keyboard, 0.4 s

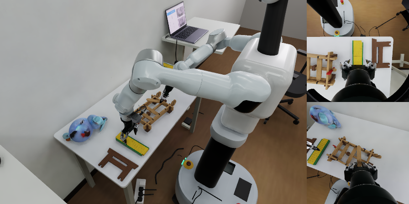R 49 852 952, -36 93 10, 26 0 97, 23. L -136 905 674, 0 100 0, -57 0 -82, 82. Camera 962, 0 67 74, 100 0 0

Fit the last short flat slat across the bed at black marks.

R> d2 f15 w1 k1 q1 l1 x23
